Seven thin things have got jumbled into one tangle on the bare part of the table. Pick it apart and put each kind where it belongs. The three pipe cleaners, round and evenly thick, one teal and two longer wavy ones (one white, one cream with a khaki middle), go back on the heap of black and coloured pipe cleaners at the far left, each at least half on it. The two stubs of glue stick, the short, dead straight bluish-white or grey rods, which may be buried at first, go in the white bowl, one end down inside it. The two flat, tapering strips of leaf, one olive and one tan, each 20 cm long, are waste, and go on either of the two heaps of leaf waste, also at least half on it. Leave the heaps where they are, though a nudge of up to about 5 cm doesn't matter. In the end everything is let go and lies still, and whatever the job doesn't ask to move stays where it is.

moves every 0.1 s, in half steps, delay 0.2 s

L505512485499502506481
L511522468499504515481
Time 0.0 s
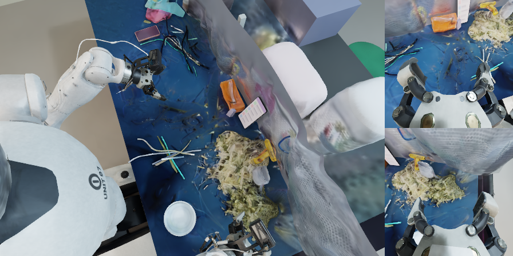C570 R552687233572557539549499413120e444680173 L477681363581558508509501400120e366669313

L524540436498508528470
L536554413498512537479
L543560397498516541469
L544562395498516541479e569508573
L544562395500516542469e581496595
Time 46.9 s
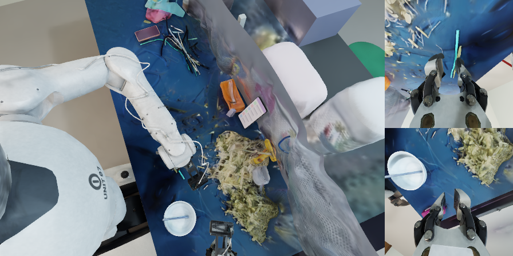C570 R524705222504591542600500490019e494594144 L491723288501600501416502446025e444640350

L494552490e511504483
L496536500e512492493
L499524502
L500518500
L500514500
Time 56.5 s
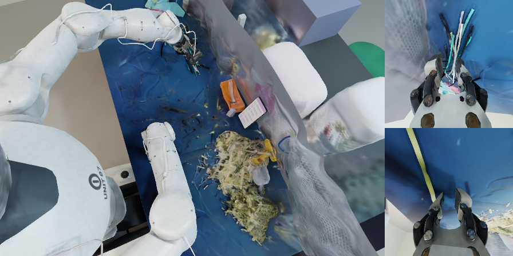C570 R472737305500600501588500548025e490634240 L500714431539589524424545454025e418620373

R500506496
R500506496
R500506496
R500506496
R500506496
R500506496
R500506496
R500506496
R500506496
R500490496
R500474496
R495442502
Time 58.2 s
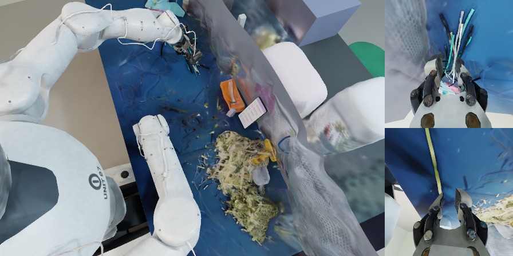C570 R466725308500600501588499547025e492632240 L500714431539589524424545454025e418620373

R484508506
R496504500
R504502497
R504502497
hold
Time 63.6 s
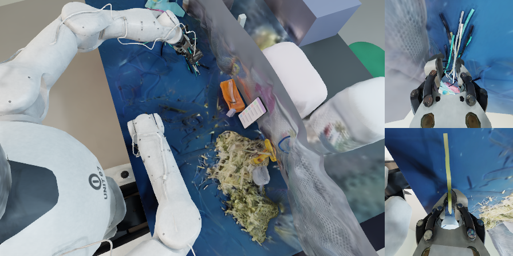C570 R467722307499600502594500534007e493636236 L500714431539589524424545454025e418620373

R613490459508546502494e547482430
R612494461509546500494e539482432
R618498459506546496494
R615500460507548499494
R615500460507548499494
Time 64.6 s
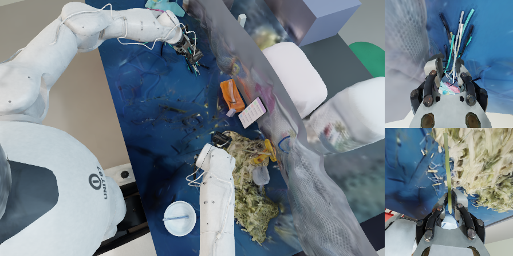C570 R524718287508599514587500450007e510634205 L500714431539589524424545454025e418620373

R575538470500510500494
R542546482e487530509
R509542495e486530511
R496534498
R497518501500500500520
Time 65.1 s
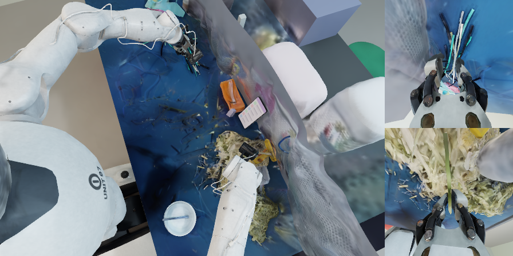C570 R544725280511598514580500440007e509637203 L500714431539589524424545454025e418620373

R499508502500500500520
R499502502500500500515
hold
hold
hold
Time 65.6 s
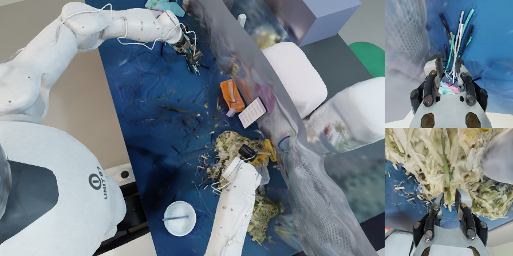C570 R544728279510598514580500440025e508639204 L500714431539589524424545454025e418620373

hold
hold
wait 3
R501482498 L489496490
R499464497 L476492480498500504500
R502422496 L454482458494500508500
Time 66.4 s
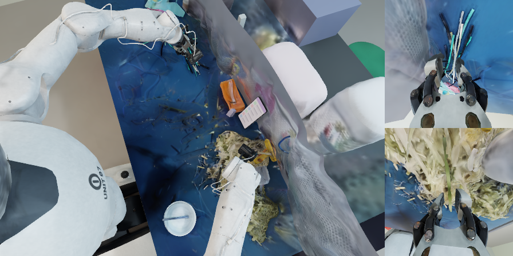C570 R543728280510599514580500440025e508638203 L500714430539589524424545454025e417620374

R502392496 L437476438491500514500
R497398461 L425472426490502515500
R486422418501496498500 L422470418489502514500
R481458384 L425472421489502513500
R476478380 L428472429492502512500
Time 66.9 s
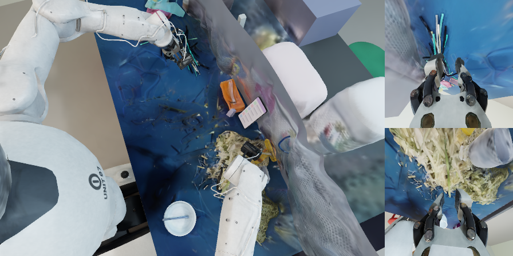C570 R542709274510598514580500440025e511630193 L484710417528594519420534451025e402613377

R472492373 L447480448493502510500
R472496373 L468486465495502506500
R473498378500498500500 L486492482
R473500382 L496496494
R480500413
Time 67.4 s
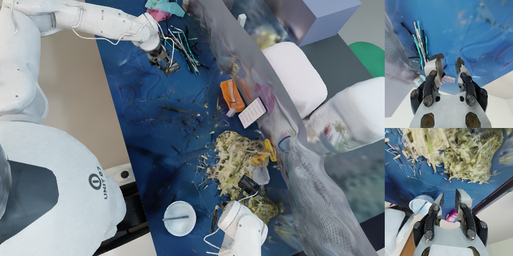C570 R536705243510598514581500441025e507626163 L470705404520597513417524450025e389608376

R486502442
R491500473
R496500489
hold
hold
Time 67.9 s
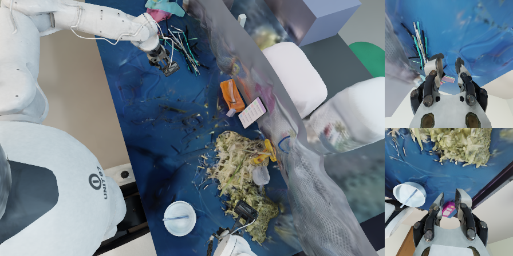C570 R532705227510598514581500441025e498623148 L469705404520597513417523450025e388608376

hold
hold
hold
hold
hold
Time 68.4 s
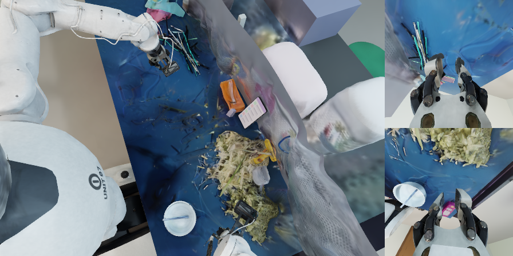C570 R532705227510598514581500441025e498623148 L469705404520597513417523450025e388608376

hold
hold
hold
hold
hold
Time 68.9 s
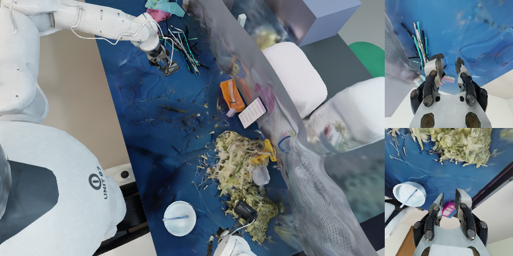C570 R532705227510598514581500441025e498623148 L469705404520597513417523450025e388608376

hold
hold
hold
hold
hold
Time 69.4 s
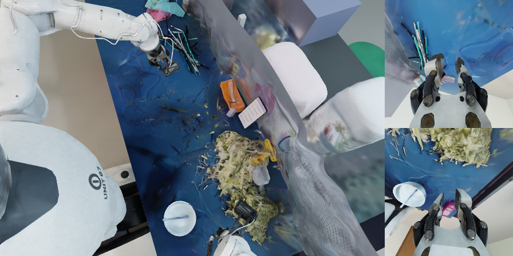C570 R532705227510598514581500441025e498623148 L469705404520597513417523450025e388608376

done
